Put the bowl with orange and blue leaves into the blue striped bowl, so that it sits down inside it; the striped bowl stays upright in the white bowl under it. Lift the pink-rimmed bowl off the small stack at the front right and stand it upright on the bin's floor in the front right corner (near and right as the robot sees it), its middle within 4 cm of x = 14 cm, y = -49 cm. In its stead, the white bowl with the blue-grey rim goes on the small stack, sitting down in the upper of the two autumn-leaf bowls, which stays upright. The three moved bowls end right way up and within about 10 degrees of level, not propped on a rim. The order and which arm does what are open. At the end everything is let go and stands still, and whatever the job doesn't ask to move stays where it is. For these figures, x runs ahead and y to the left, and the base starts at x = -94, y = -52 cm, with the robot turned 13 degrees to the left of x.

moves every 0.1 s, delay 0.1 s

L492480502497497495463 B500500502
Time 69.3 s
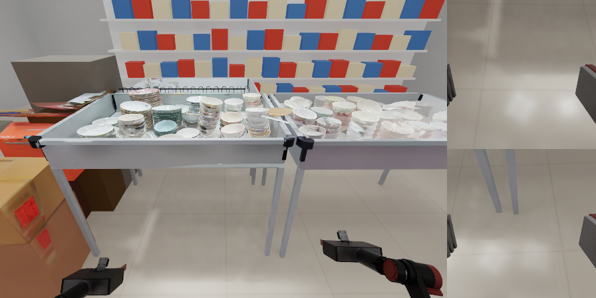C530 R602674376501567575600501498070e605636251 L400688359498566575600500502070e397639233 E500530

R500498501 L486461504494495490463
R500498501 L483450507494495488473
L482450506494494488485
L482449506494494488495
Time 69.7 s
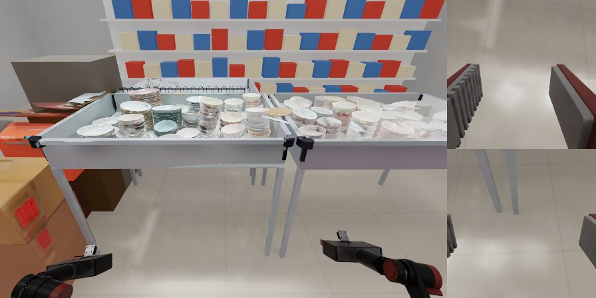C530 R602674376500567575600501498070e605636250 L393673360502573569599487511038e390637241 E500530

L482449506493494488500
L482449507493495488500
L482449507494495488500
L481448507494494488500
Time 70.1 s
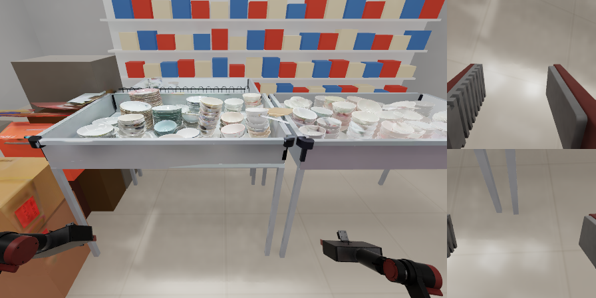C530 R602674376501567575600501498070e605636251 L385652362510578561593471522035e381630257 E500530

L482449507494494488500
L481449507494494488500
L481449506493494488500
L482448507493494488500
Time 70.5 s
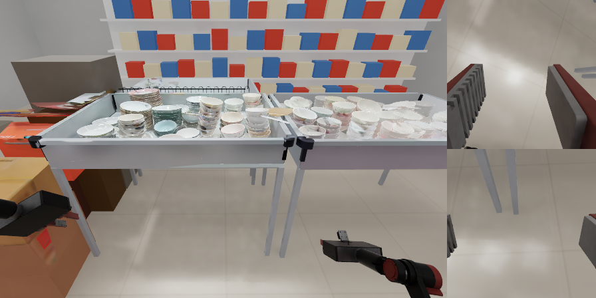C530 R602674376501567575600501498070e605636251 L376631365519582555583457535035e373617274 E500530

L482448507494495489500
L481448506494495489500
L481448507494494488500
L482452507494494489500
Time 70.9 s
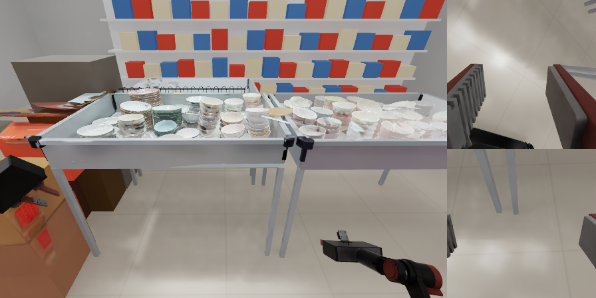C530 R602674376501567575600501498070e605636250 L367610367529583548571448548035e366599288 E500530

L483455506494495490500
L491474503497498494500
L499491501
L502501501
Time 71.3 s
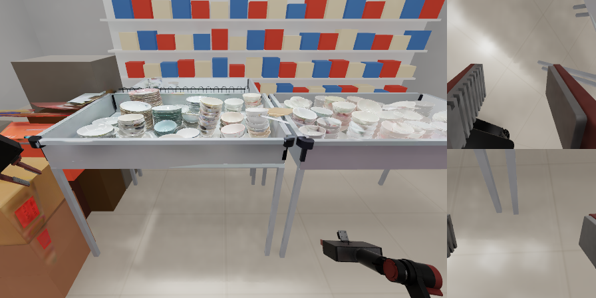C530 R602674376501567575600501498070e605636251 L361594369536581546561442555035e362583294 E500530

L502501501
L502501500
L502502500
hold
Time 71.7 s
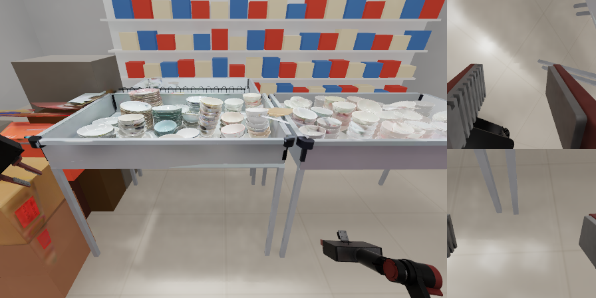C530 R602674376501567575600501498070e605636251 L361595369536581545560442555035e362583294 E500530

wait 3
B505499495
B509498491
B514497487
B517496488
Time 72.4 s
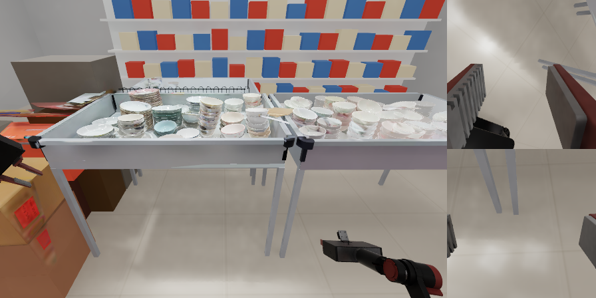C530 R602674377501567575600501498070e605636251 L362595370536582545561443555035e362583295 E500530

B518495485
B519495484
B519495484
B519495484
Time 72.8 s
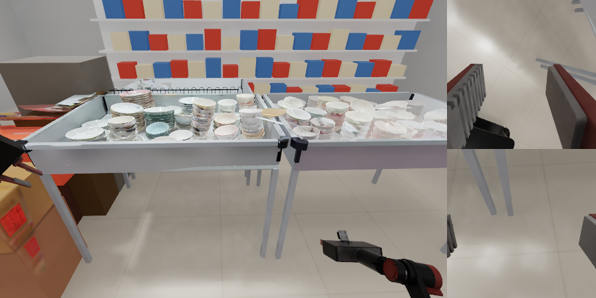C530 R600678384502567575600501497070e601641258 L360599380537582545561443554035e359587305 E500530

B518495484
B518495484
B518494485
B518494485
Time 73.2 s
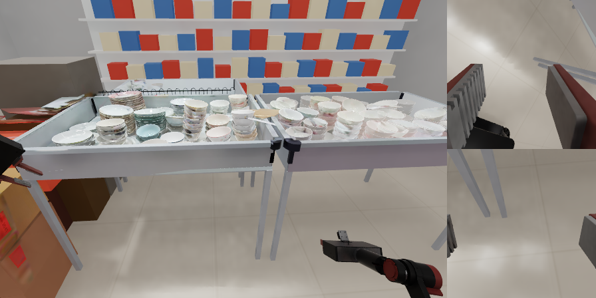C530 R602677380501567575600501497070e604639254 L361598375537582545561443554035e361586300 E500530

B519495484
B519495484
B519495484
B518495484
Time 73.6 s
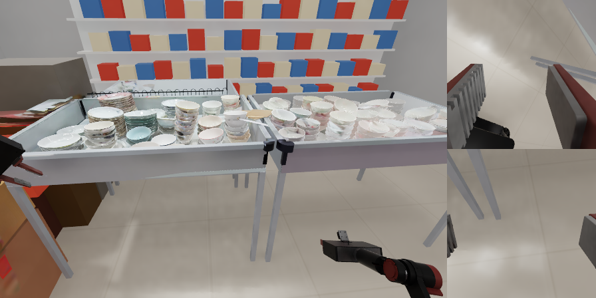C530 R604673377501567575600501498070e606636251 L363594371537582545561443555035e364582296 E500530

B518495485
B518495485
B518495485
B519495484
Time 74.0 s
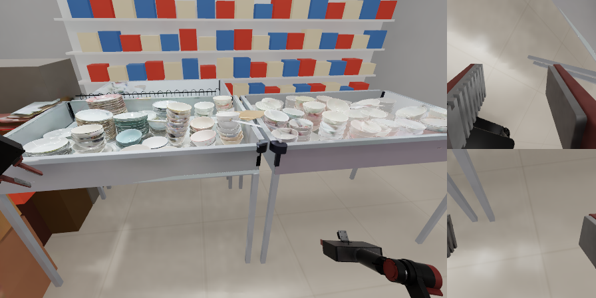C530 R601675382501567575600501498070e603637256 L360596375537582545561443555035e360584300 E500530

B519495484
B519495484
B518495484
B518495484
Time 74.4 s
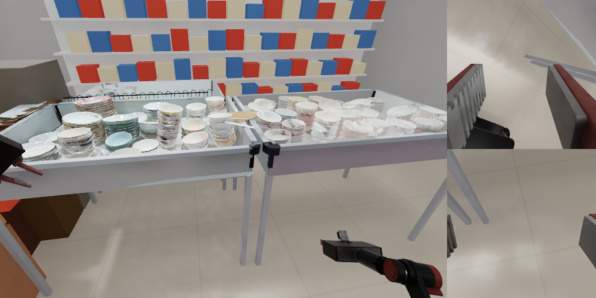C530 R601675379502567575600501496070e601637253 L360596377537582544562443554035e360584302 E500530

B518495484
B518495484
B519495484
B519495485
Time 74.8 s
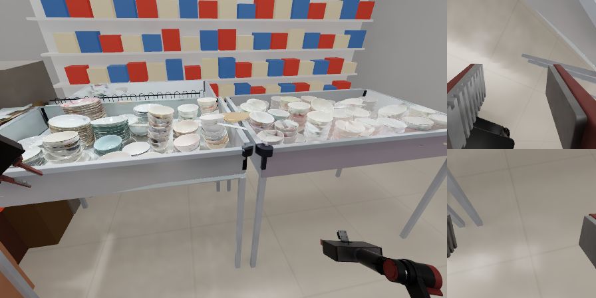C530 R599675381501567575600501497070e600637255 L358596376537582545561443554035e358584301 E500530

B519495485
B519495484
B518495484
B518495484
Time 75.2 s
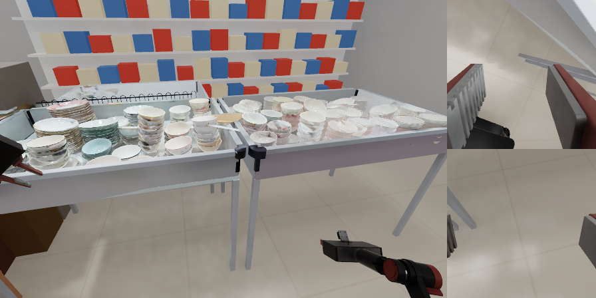C530 R601675383502567575600501497070e602637257 L361596378537582545561443554035e360583303 E500530

B518495484
B518495485
B519495485
B519495485
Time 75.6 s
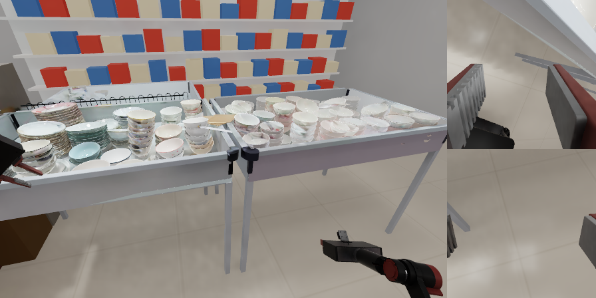C530 R597677380501567575600501497070e599639254 L356598374537582545561443555035e357586299 E500530

B519495484
B519495484
B518495484
B518495484
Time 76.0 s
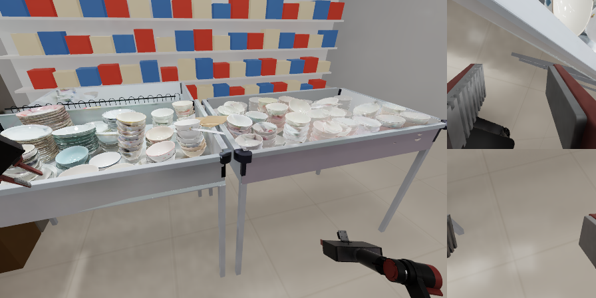C530 R604678378502567575600501497070e605640252 L363599373537582545561443554035e363586298 E500530

B518495484
B519495484
B519495484
B519495485
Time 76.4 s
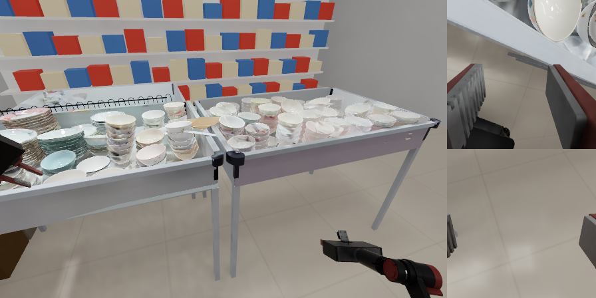C530 R602674381501567575600501497070e604637255 L361595375537582545561443554035e361583300 E500530

B519495485
B518495485
B518495484
B518495484
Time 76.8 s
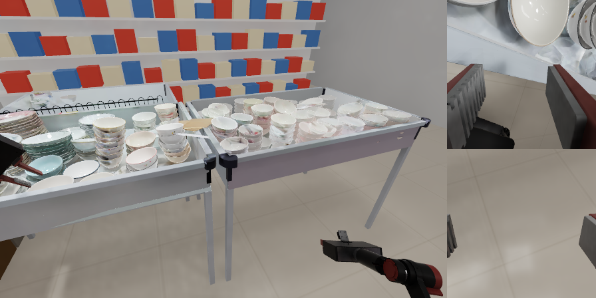C530 R603678383500567575600501498070e606640257 L363599375536582545561443555035e363587300 E500530

B519495484
B519495484
B519495484
B519495484
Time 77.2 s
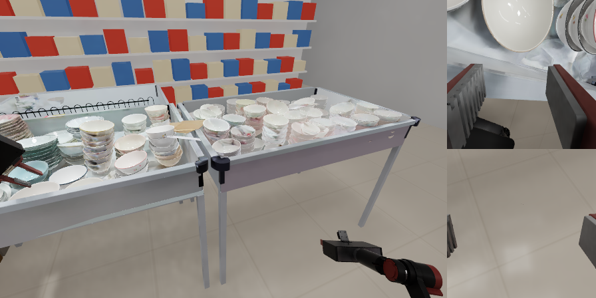C530 R603675383502567575600501495070e603637257 L362596381537582544562443553035e361584306 E500530

B518495484
B518495485
B518495485
B519495484
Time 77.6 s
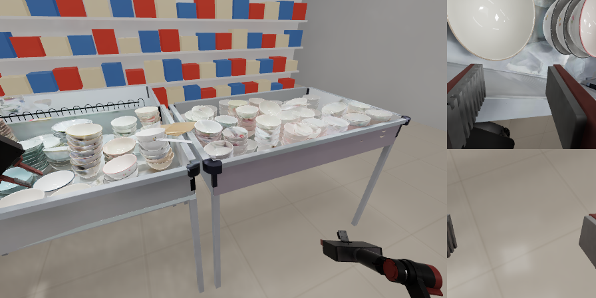C530 R603677382502567575600501497070e604639256 L362598378537582545561443554035e362586303 E500530

B519495484
B519495484
B519495484
B519495484
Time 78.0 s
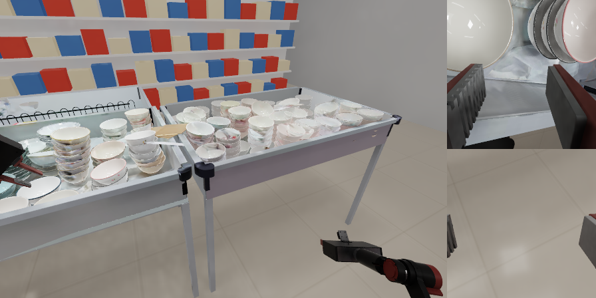C530 R602675382501567575600501497070e604637256 L361596376537582545561443555035e362584301 E500530

B519495485
B519495485
B518495484
B518495484
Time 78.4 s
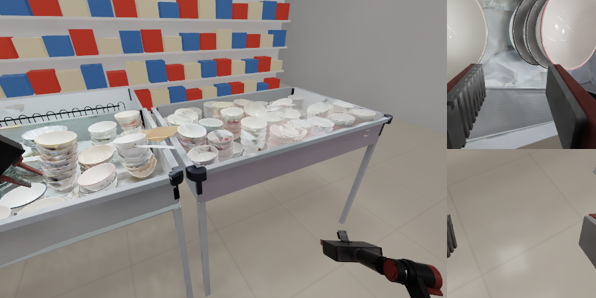C530 R603676381501567575600501497070e604638255 L362597376537582545561443554035e362584301 E500530

B518495484
B519496484
B519496484
B519496485
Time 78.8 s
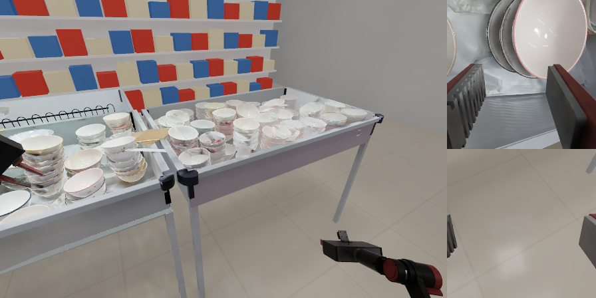C530 R604681381501567575600501497070e605643255 L363602376537582545561443554035e363590301 E500530

B514496489
B509497493
hold
hold
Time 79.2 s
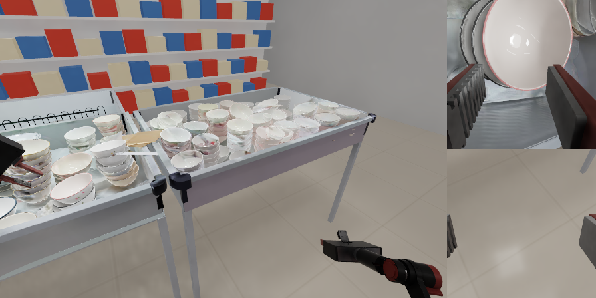C530 R604677383501567575600501497070e606639257 L364598378537582545561443554035e364586303 E500530

hold
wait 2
L499505501500500501495
L499511502500500501495
L499515503
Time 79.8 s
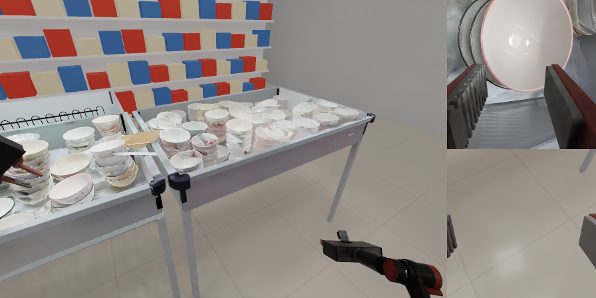C530 R604677383501567575600501497070e606639257 L364600378536582544562443554032e364587302 E500530

L499515502
L499513502
L499514502
L499514502
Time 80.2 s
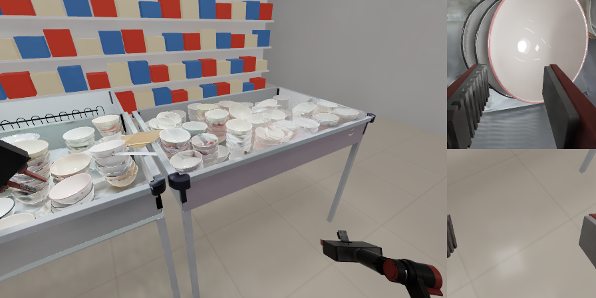C530 R604677383501567575600501497070e606639257 L363605379536582545562443554031e364590301 E500530

L498515502499499500500
L498515502
L499513502
L502512504
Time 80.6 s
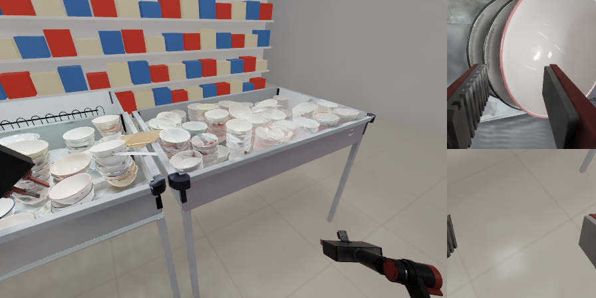C530 R604677383501567575600501497070e606639257 L363611380535582544562444555031e365593300 E500530

L504513505
L504513505
L504513505
L504510505
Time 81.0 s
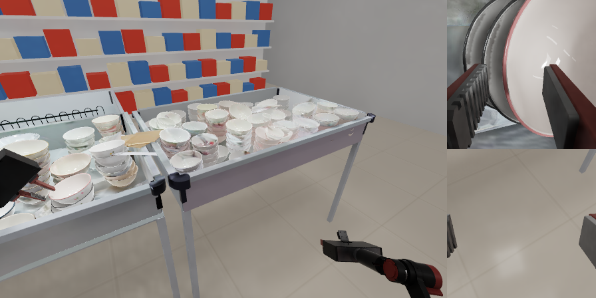C530 R604677383501567575600501497070e606639257 L364616382536582545561443555031e366596300 E500530

L504509504
L503508504
L502505502499500500469
L500501500500500500469
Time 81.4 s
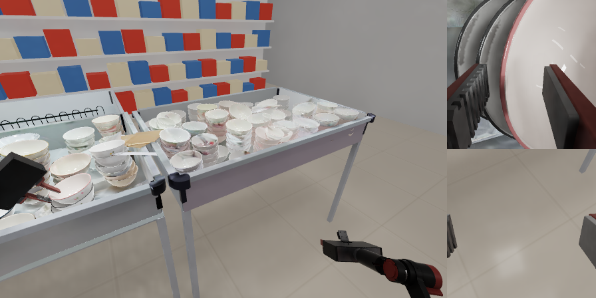C530 R604677383501567575600501497070e606639257 L365620383536582544561444555026e367597299 E500530

L500500500500500500479
L500500500500500500491
hold
hold
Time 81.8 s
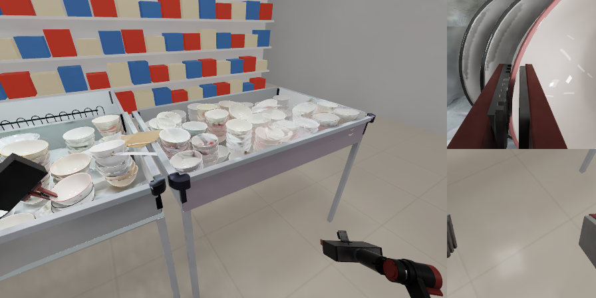C530 R604677383501567575600501497070e606639257 L365621383535583544562444556004e367597300 E500530

hold
L500491499
L500482498
L501475498
L501471497
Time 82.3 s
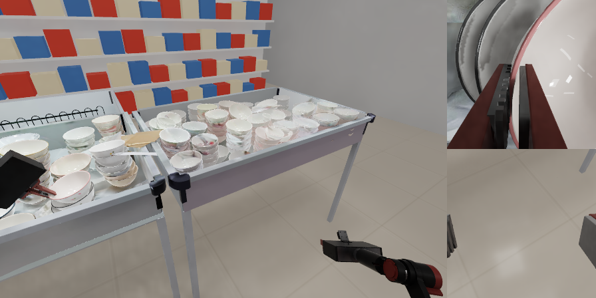C530 R604677383501567575600501497070e606639257 L366617382536583543562444556004e367595301 E500530

L512468495
L523467493
L532470492
L535472492
